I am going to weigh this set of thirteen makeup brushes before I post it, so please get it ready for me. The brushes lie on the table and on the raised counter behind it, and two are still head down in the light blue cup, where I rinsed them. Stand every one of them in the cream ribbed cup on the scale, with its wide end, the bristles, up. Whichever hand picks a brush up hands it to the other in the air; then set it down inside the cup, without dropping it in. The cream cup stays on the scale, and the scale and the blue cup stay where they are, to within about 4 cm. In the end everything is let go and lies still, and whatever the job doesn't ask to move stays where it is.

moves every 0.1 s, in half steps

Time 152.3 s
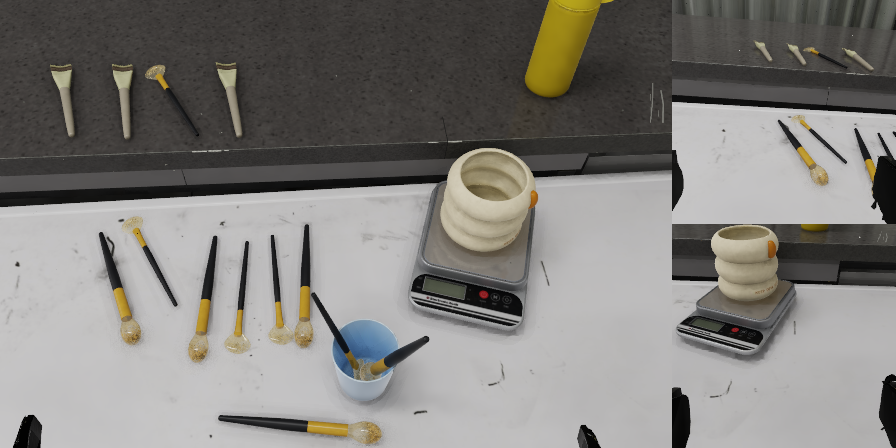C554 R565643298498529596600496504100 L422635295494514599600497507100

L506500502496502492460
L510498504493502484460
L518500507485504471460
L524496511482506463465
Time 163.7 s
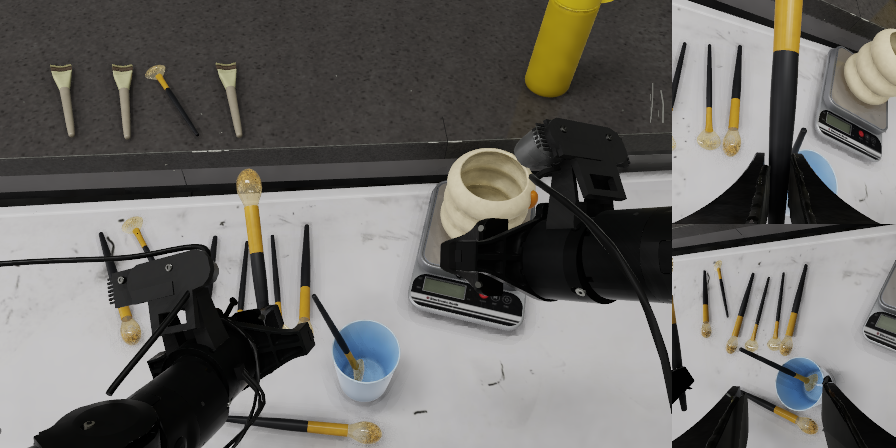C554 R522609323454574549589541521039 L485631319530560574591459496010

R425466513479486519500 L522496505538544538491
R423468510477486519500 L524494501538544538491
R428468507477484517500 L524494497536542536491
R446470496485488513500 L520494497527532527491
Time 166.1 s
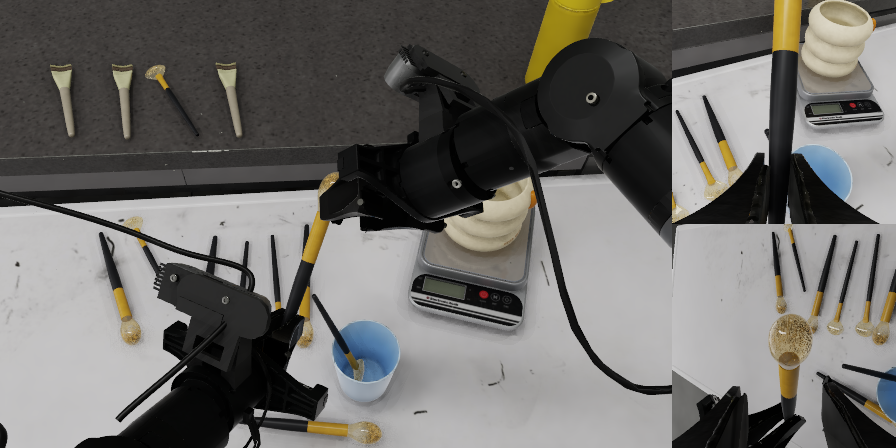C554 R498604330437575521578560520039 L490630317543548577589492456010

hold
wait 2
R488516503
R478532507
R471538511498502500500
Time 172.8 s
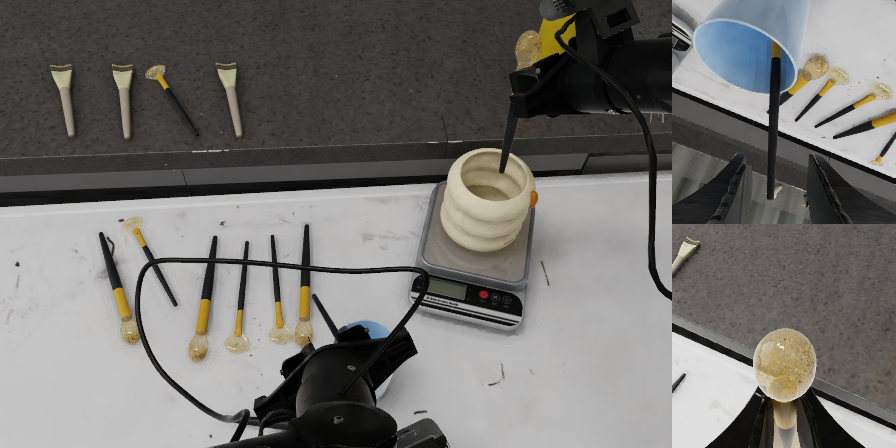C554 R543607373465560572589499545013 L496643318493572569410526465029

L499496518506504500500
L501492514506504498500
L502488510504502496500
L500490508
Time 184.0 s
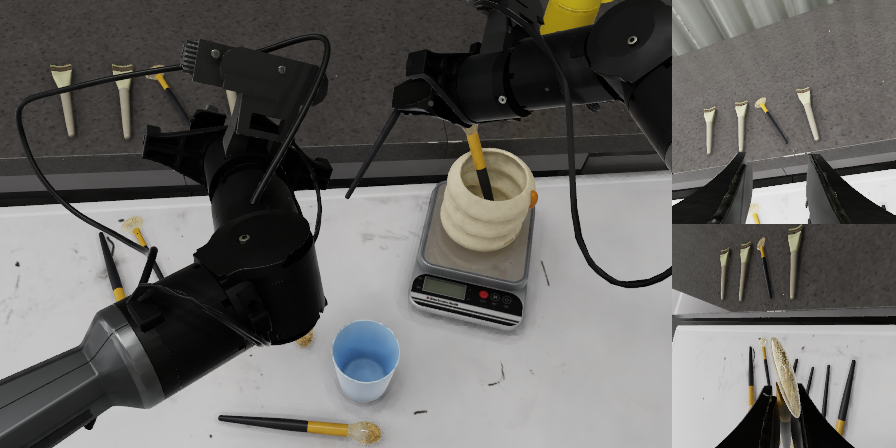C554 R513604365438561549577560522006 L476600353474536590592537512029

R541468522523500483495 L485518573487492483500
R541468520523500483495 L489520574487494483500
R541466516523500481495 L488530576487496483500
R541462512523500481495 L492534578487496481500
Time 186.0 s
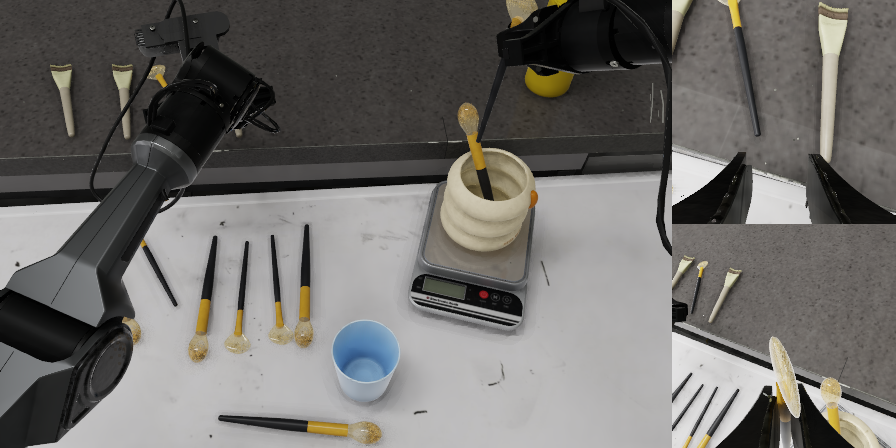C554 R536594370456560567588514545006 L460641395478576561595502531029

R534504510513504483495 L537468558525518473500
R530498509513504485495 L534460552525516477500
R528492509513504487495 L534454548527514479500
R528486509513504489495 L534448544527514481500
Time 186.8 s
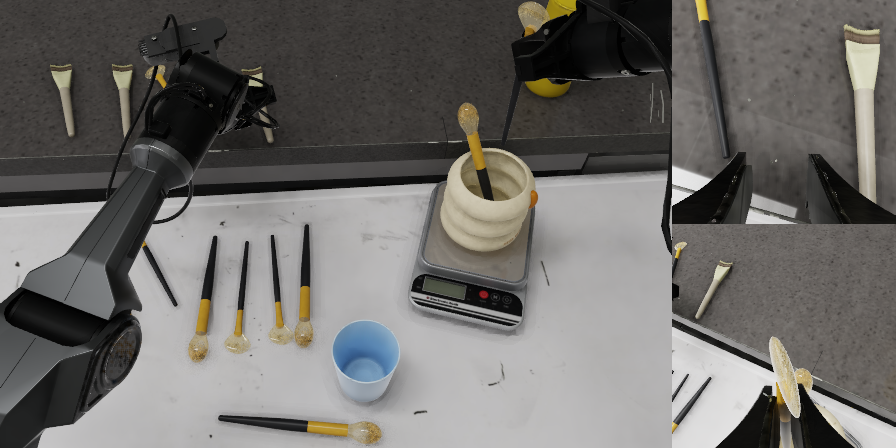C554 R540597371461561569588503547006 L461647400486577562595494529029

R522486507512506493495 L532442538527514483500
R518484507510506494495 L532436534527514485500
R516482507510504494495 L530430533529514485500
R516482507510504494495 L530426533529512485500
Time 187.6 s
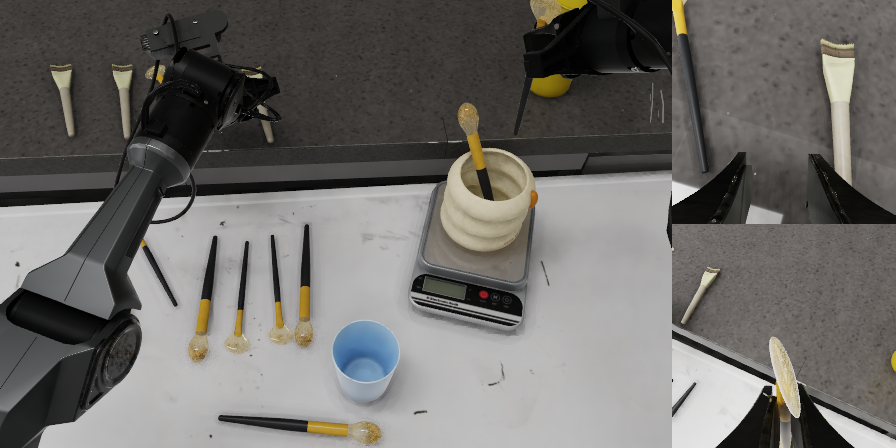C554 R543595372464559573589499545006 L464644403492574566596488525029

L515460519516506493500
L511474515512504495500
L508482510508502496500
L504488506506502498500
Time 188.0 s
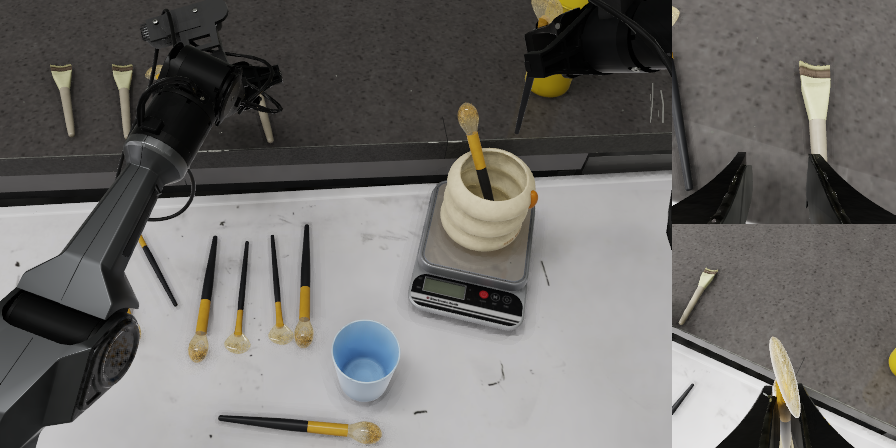C554 R543595373465559573590498544006 L465641405495571570596484523029

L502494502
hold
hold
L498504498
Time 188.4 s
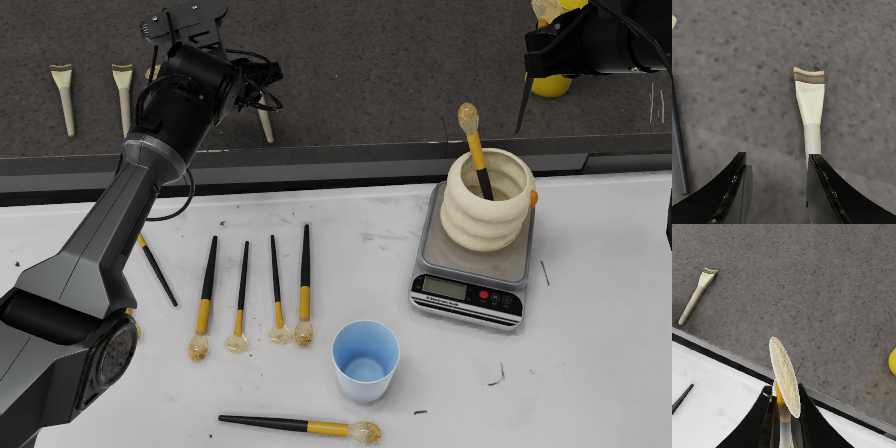C554 R543595373465559573590498544006 L466640405496570571596483522029

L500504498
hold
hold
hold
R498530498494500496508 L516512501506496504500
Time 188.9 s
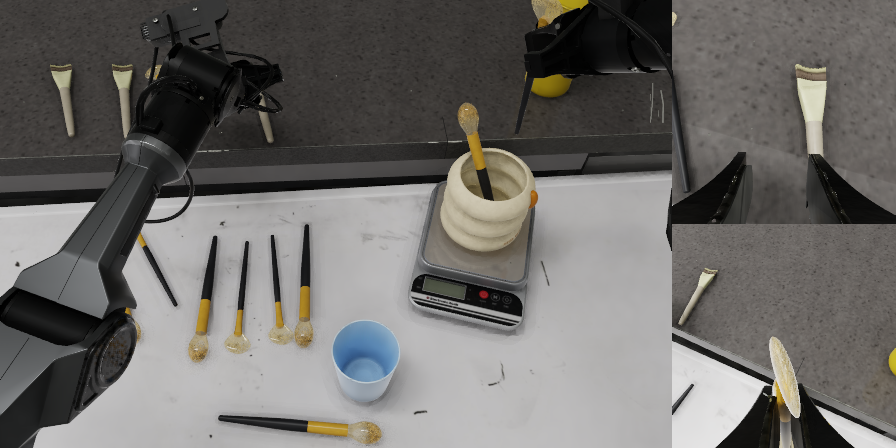C554 R543596373465559573590498544006 L466641405495570571596484522029

R498562498488500493500 L534524502510492508500
R500556498488500493500 L532522501510492508500
R498564502492500496500 L544528502510496510500
R498574506492500496500 L544544506509496512500
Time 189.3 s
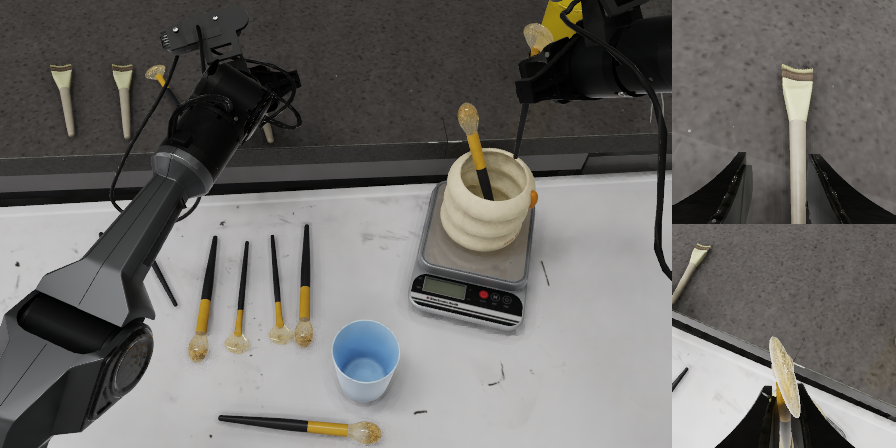C554 R543605372468564570590498544007 L471642406490565575596485525029

R498568508494500496500 L532544505508496510500
R496568508494498498500 L522544509506498508500
R496574508494498498500 L511540513504500506500
R496580508494498498500 L501540512502500506500
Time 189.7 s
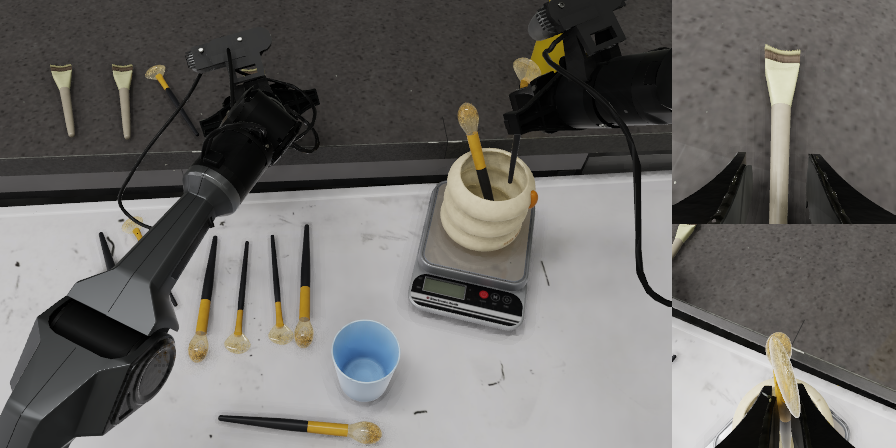C554 R544615372469566569590497543007 L475649407488563577596487525029

R494580508494498498500 L497538512
R494572508494498498500 L498530510
R494566506494498498500 L496526508
R494558504494498498500 L496520506
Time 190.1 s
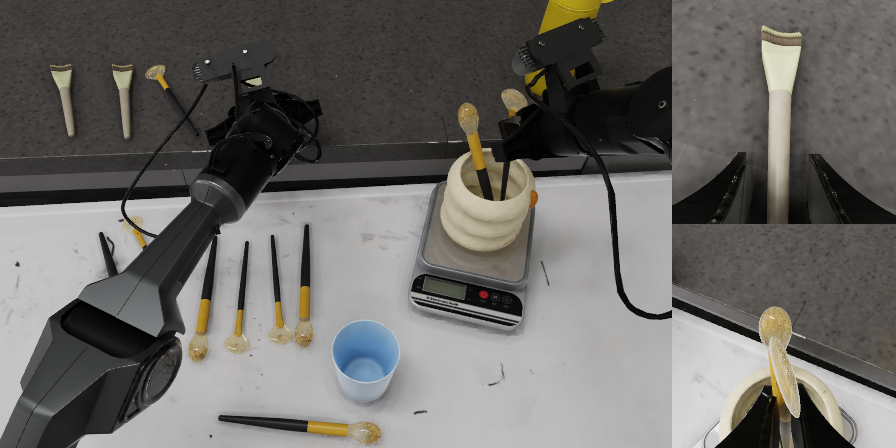C554 R543626373470568567590497543007 L475654408489563577596487525029

R494556502494496498500 L494516506
R494552502494496498500 L494512506502498504471
R494548500494496498500 L494512504500498504471
R494544500494498498500 L496512502500498506485
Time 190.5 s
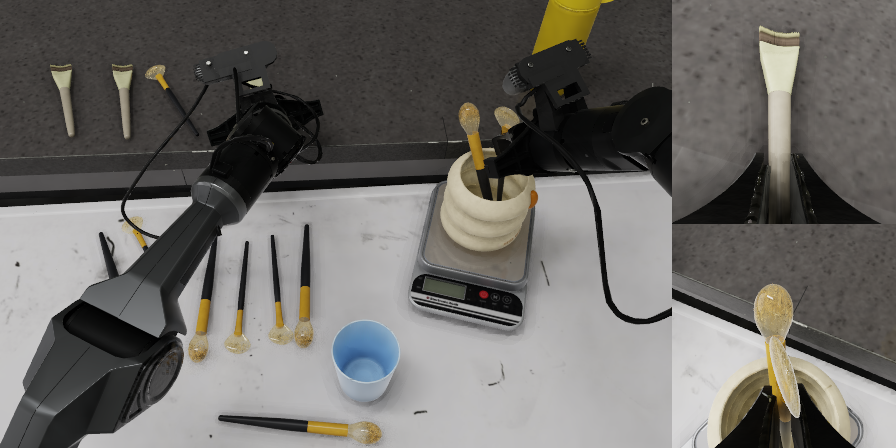C554 R543633374471569567590496543007 L476654409489562578596486524011

R494542498494498498500 L494510500500498506490
R494538498494496500500 L492486490498498506490
R494538498494496500500 L491460480498498506490
R494528496494496500521 L481444475492508506490
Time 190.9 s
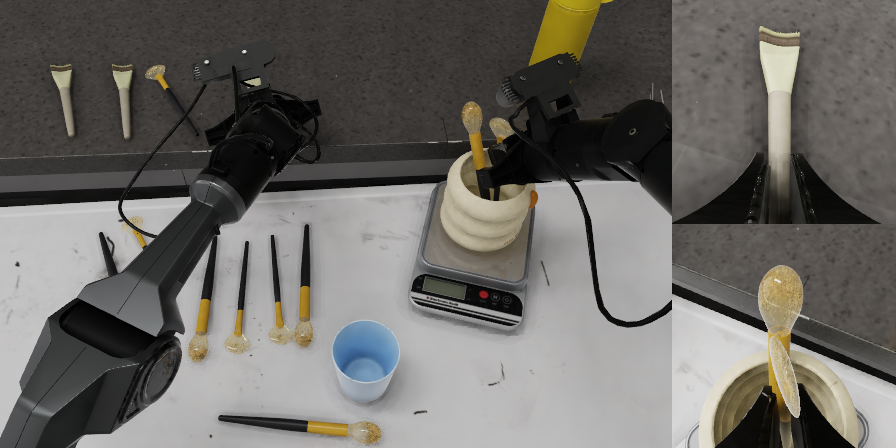C554 R543637375471569566590496543011 L475652408488563577596488525011

R494520496494496500521 L471428477490518504490
R503496480496496500511 L465438480488526501490
R512476466 L455454484488530499490
R516456451494496500511 L461472482490532500490
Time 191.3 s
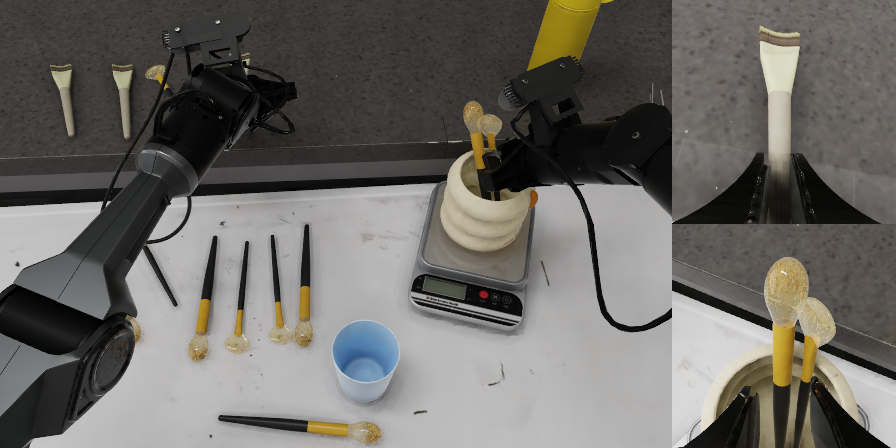C554 R544636373471569566590497543030 L469643404498568573599489512011

R525442441492498500511 L473480479492534498490
R520458449492498500505 L489484483496526496490
R508470448481502511500 L499480476498526494490
R495476446473508521500 L503478468498530490490
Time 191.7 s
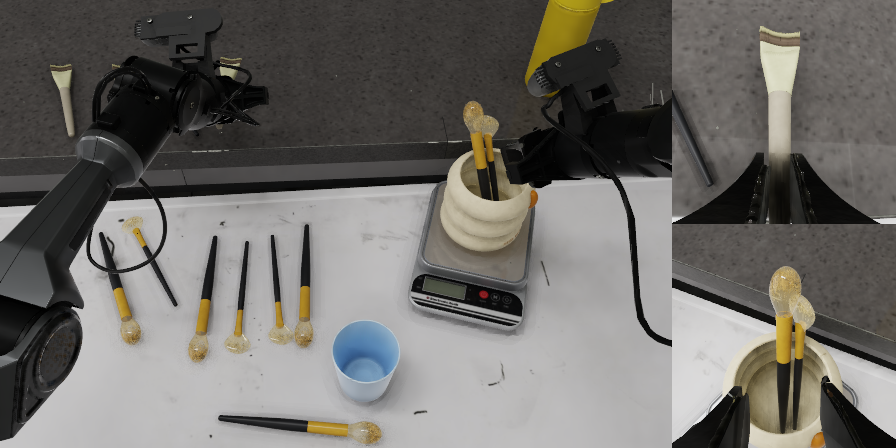C554 R546627367471569566591498542037 L464641401507571570599490500011

R472468451470510533500 L510474456499534488490
R454454462474510537500 L512470453501534486490
R441446469476508539500 L518470449505530484490
R429444473478504541500 L527470445505530484490
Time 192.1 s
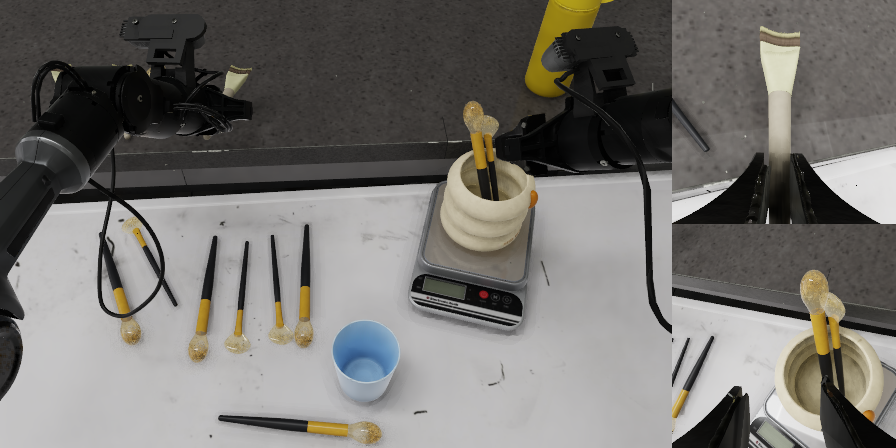C554 R541618362463571560592522532037 L464637390525572565597485479011

R439458475482500533500 L528478459505522484490
R435458475483498531500 L530478459505520484490
R429454475480496533500 L532480453505520482490
R433456475483496531500 L532482457505518484490
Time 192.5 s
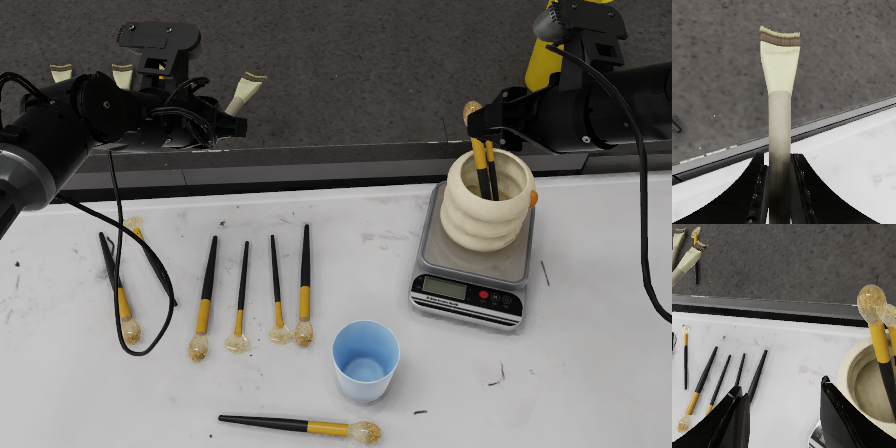C554 R532609361453567557588539527037 L467632382536569563592482466011

R429458475480494533500 L534480452505518482490
R425462473478492535500 L539478446507518480490
R429466475479490531500 L536482452505516480490
R423472474475490531500 L538480448507516480490
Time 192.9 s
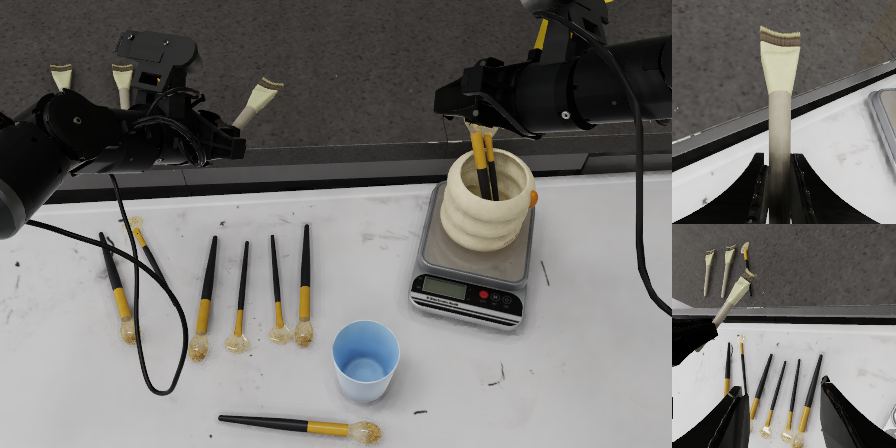C554 R523600359442562553580555524037 L471628373546563562587481455011

R417474474472488533500 L541478440507518478490
R429482477475488529500 L536484450503516480490
R427488479473488529500 L538482448505516478490
R421492478469486531500 L541482440507516476490
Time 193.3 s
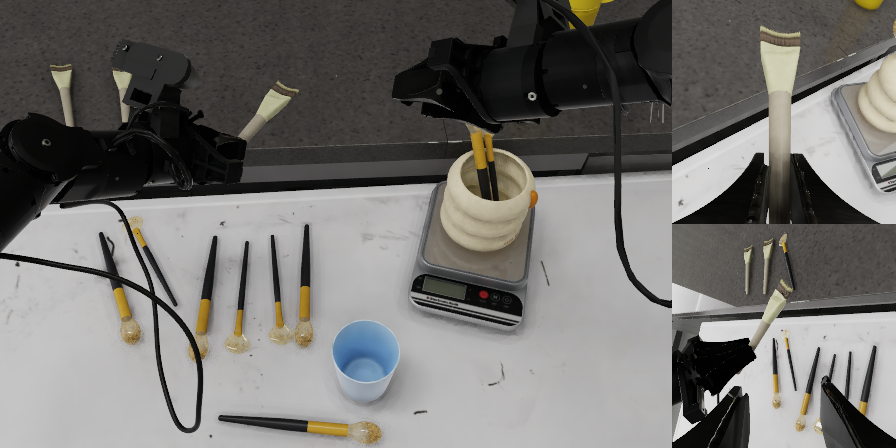C554 R512596357432557546571568519037 L474622363555556562581481445011

R433496481471486525500 L538488448503514478490
R433508481469486523500 L534484450505512478490
R433514483467486520500 L534484448505512478490
R439516483469488521500 L534490450505512478490
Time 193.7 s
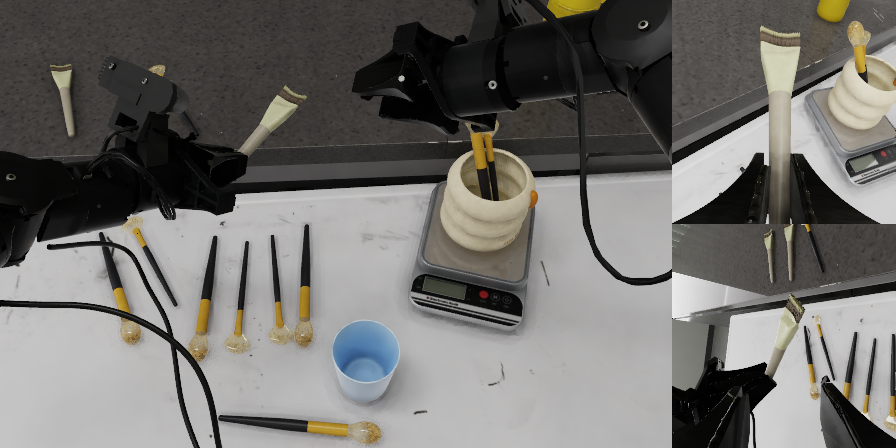C554 R504596358425555537563577511037 L476617354561548563577483438011

R447518482471488517500 L532492455503512478490
R455514480475488515500 L528496463501510478490
R461512480477488513500 L525498469499508480490
R467508478481488511500 L523500473497506480490
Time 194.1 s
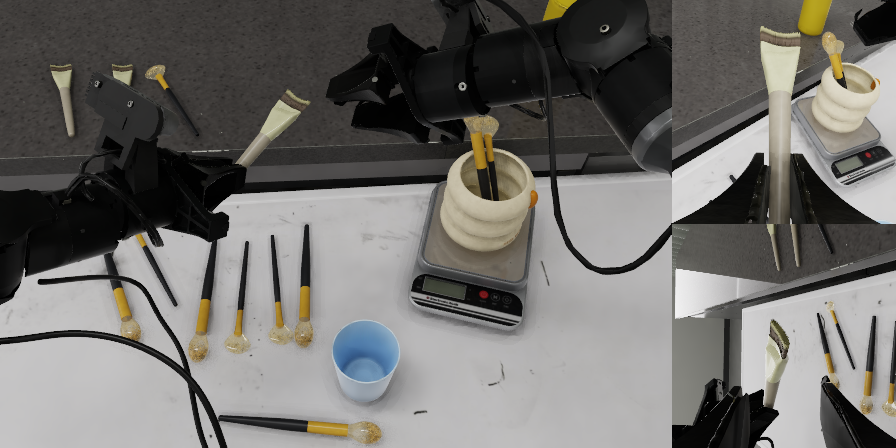C554 R498599359422554532558581502037 L476614348564541565575486435011

R471506479484488509500 L523502479495506480490
R473502477486486509500 L523506481495506480490
R473498475486486509500 L523508485495506480490
R473496471484486509500 L521508485495506482490
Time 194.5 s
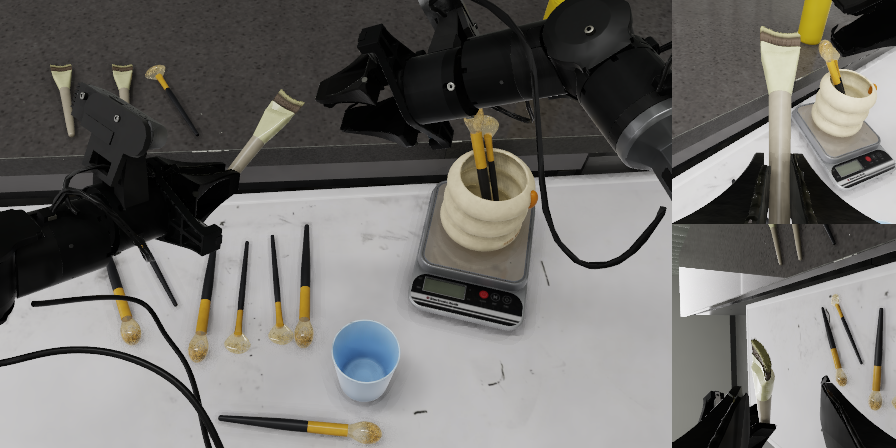C554 R496600359421554529556583499037 L475613345563537568575489435011

R473496469484486509500 L519506485493506482490
R477496471486486509500 L523508489491508482490
R481496473490486508500 L524510495489508481490
R485496473492488506500 L524512497489508481490
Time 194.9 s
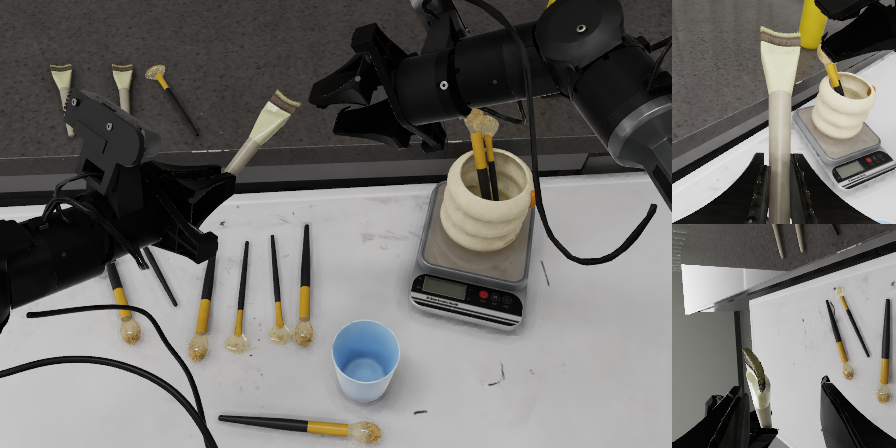C554 R495601359420554527555583496037 L475612344563536569575491435011

R485494473494488506500 L526514497487508481490
R487494473494488506500 L526514499487508481490
R487494475494488506500 L526514499487508481490
R491496478494490504500 L524514499487508483490
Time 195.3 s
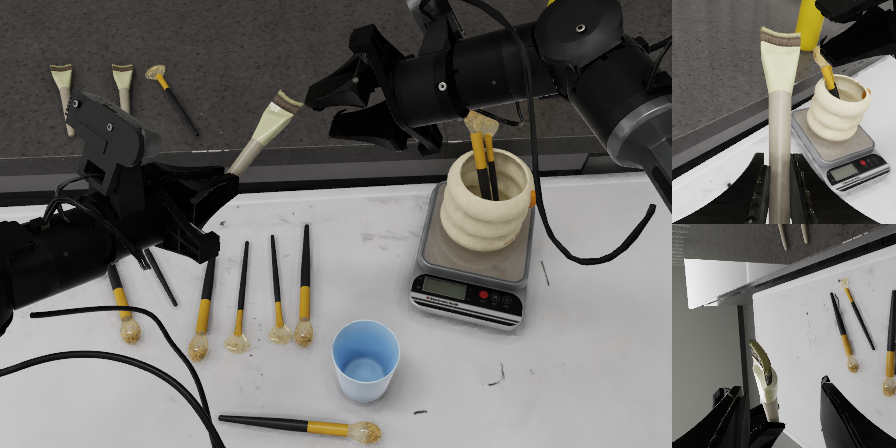C554 R494600357419553524554584496037 L476612344565535567574487435011

R493498486496492502500 L520510499491506488490
R496498492 L514504499494504492490
L508500498496502494490
L504498498
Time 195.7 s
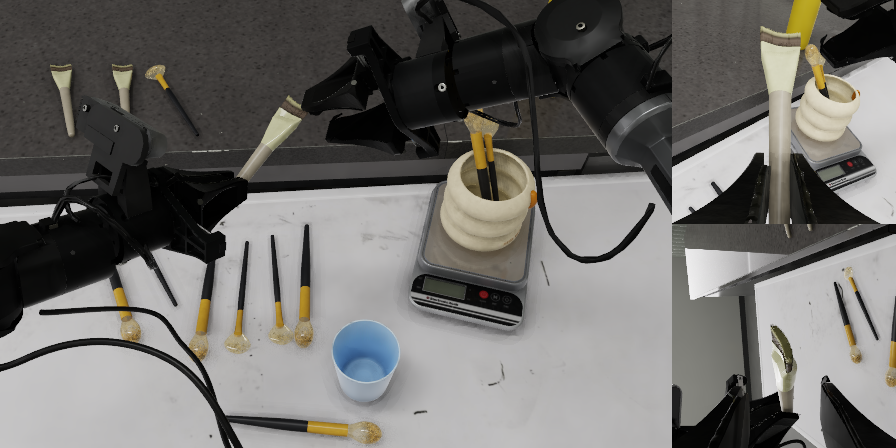C554 R493600356418553521553585496037 L478613344568534565573481434011

hold
hold
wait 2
R482510505
R464520508
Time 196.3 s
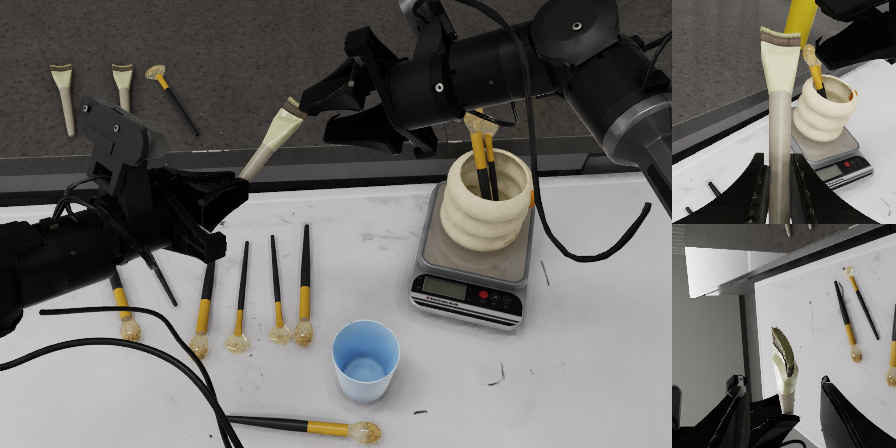C554 R492601355418553520553584496037 L478613343568534565573481434011

R455524512
R457524516
R467516517
R475510515
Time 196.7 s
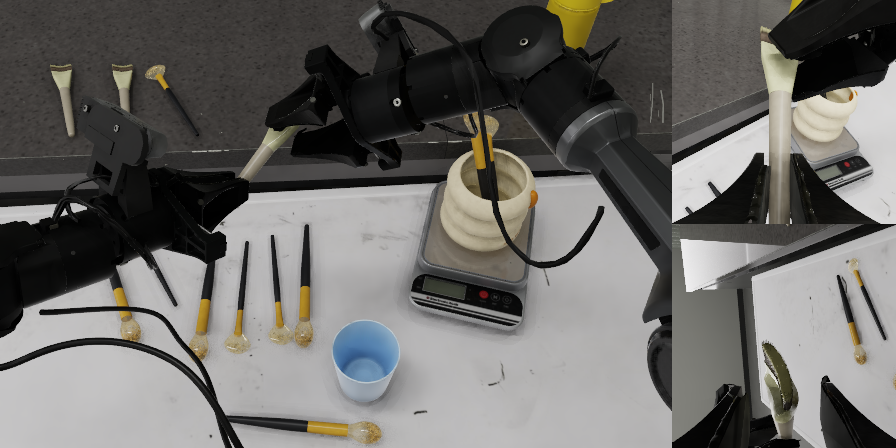C554 R484605356417553518554584496037 L478613343568534565573481434011

R485504513
R491500512
R498496510504504502463
R500494510504504502463
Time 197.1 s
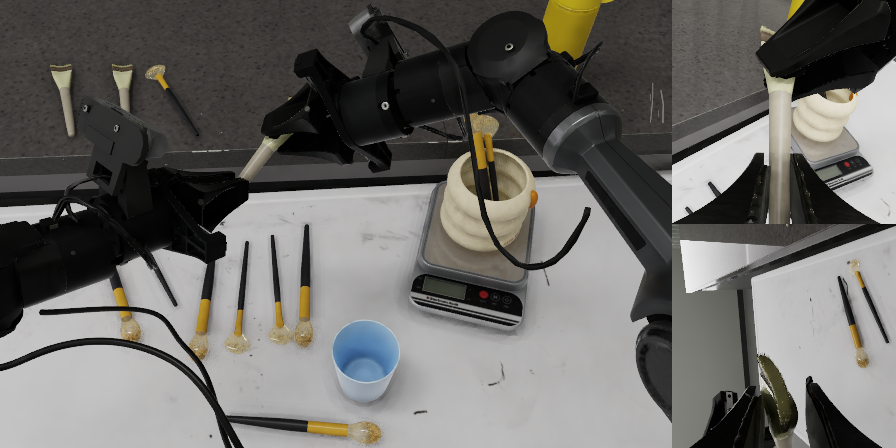C554 R482606356417553518553585496019 L478613343568534565573481434011

R502494508504504500479
R502496508502504500486
R502496508502504500486
R504496508502504500486
R502496506
R502496506
R502496506 L498500500502500500520
R502496506 L496502500500498500520
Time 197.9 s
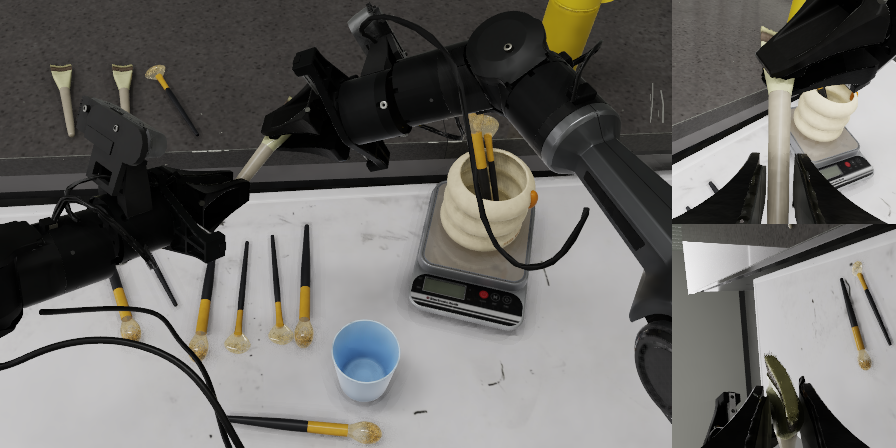C554 R482606357417553519553585496015 L478613344568534565573481434021

R502496504 L481494483500500502514
L464486466
R518500505508498494490 L441482473492496504500
R533500514517500489490 L428484489486492507500
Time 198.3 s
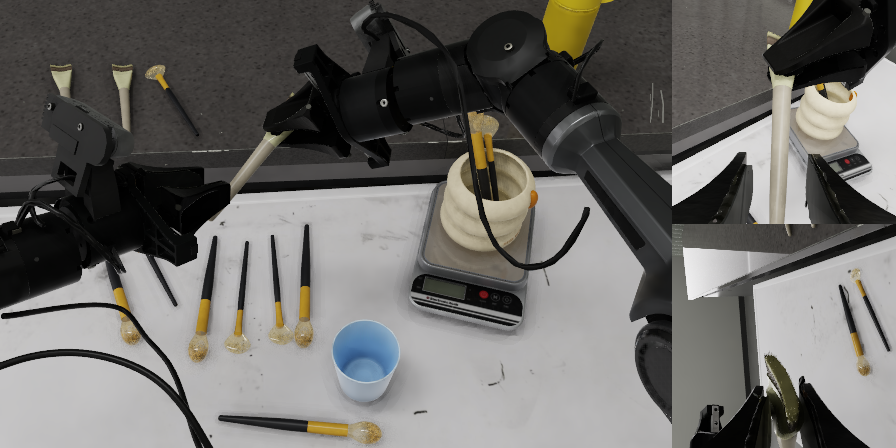C554 R483606358418553521554584497015 L471610341567535565573480435028

R553500520525500483490 L431494521478488509500
R567498525529500479490 L436500547473486511500
R559496521527500483490 L452506550477486511500
R559492517527500483490 L453520560475484511500
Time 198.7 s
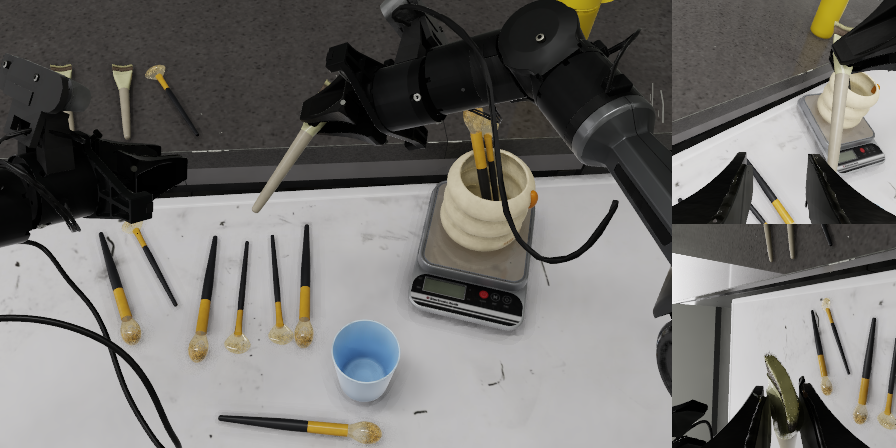C554 R492607362423557529561579508015 L463607346562546563577476441028

R561488515527500481490 L449524572475480513500
R559484515527500481490 L451522570479480511500
R561476515529500481490 L446522576481476513500
R563472515529500481490 L444520580483474513500
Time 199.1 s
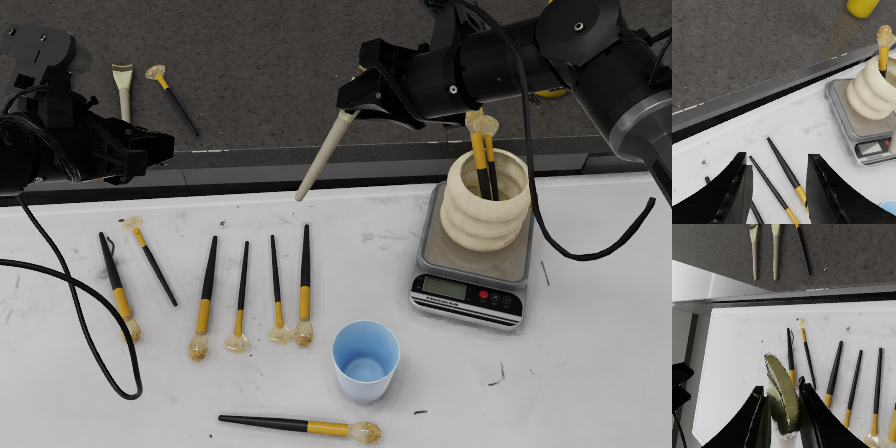C554 R501604365428559537568571519015 L457611356555558560583474450029

R557474513527500483490 L446516576487474513500
R556470509527500481490 L444518578489474514500
R558464507529500479490 L444518580491472516500
R552466506527502481490 L446512576495472514500
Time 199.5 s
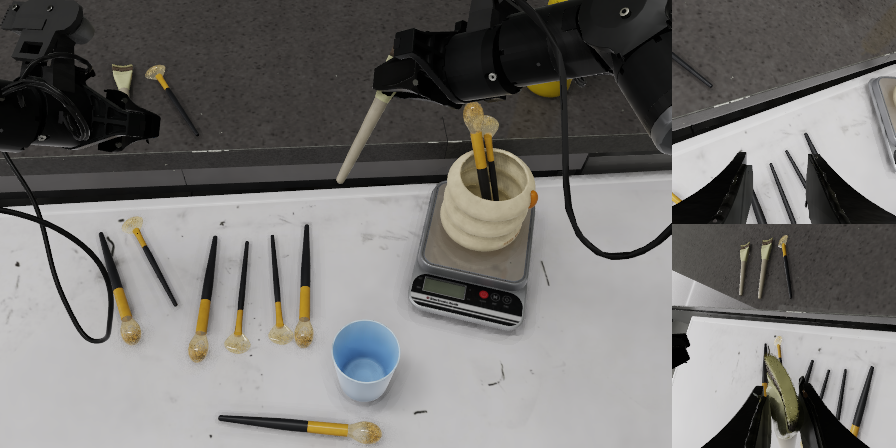C554 R509599366434559546574561528015 L450616366544569557589475462029

R554462506529502481490 L446512578497470516500
R556460507529502481490 L444510582499470516500
R552464508527502481490 L450504576501472516500
R556466511529504479490 L452504576505470516500
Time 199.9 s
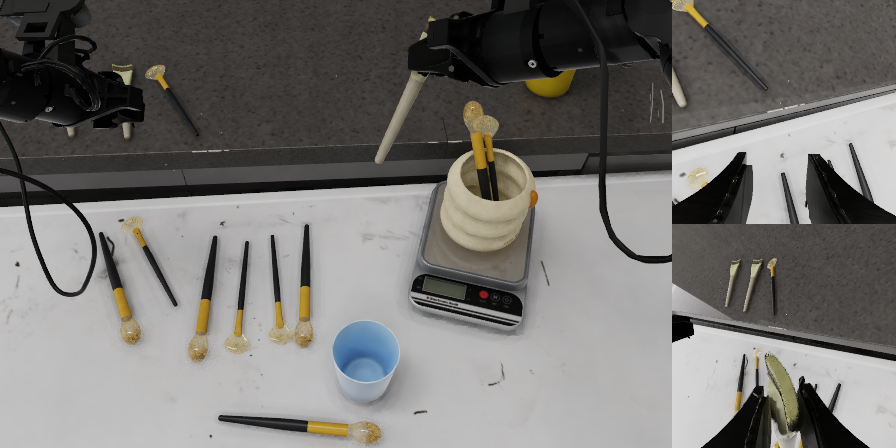C554 R516593366439558553579550536015 L443622377531577556595479476029

R560466511531504477490 L452504580507468518500
R553468512527504479490 L459496572511472517500
R557478517527506477490 L457496574513470517500
R563484521529508473490 L452496580515466519500
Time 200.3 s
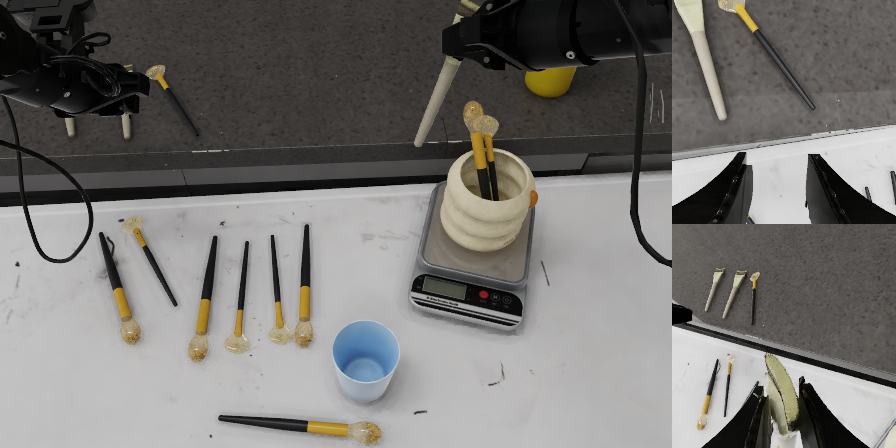C554 R524589367445557561583536542015 L437629387517581555598485491029

R555488519525506477490 L459486568517472517500
R561506523523506473490 L459488568519470517500
R565522527521506469490 L459488570521468519500
R557524527517506473490 L465476560523472517500
